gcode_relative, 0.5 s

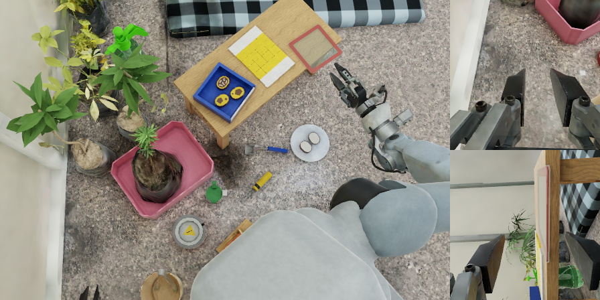R 301 -573 259, 99 -10 -1, -1 0 -100, 60. L 271 314 250, 58 -40 -71, -58 -82 0, 23. Camera 96 18 1436, 19 -16 -97, -65 -76 0

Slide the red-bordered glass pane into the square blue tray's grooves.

T1 G91 G1 X-1.7 Y-0.2 Z-13.5 A0.0 B0.0 C0.0 S59.8
T2 G91 G1 X0.0 Y0.0 Z0.0 A0.0 B0.0 C0.0 S23.8
